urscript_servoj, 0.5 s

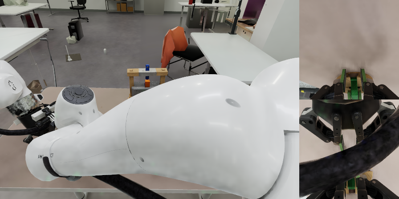R joints 99 38 -35 -100 40 157 -19, 302 300 37, 20 42 -88, 89 -45 -2, 14. L joints -3 -16 6 -157 -24 127 -40, 330 355 17, -18 -36 -92, 89 -46 0, 33. Camera -78 -1 563, 79 -2 -61, -1 -100 3
servoj([1.7307, 0.6698, -0.6055, -1.7395, 0.6982, 2.7348, -0.3292]) # right
rq_move(210) # right
servoj([-0.0477, -0.2804, 0.1043, -2.7437, -0.4170, 2.2249, -0.6970]) # left
rq_move(151) # left

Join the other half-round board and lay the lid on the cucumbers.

servoj([1.7198, 0.6881, -0.6043, -1.7048, 0.6953, 2.7155, -0.3222]) # right
rq_move(254) # right
servoj([-0.0475, -0.2804, 0.1087, -2.7435, -0.4147, 2.2289, -0.6950]) # left
rq_move(150) # left
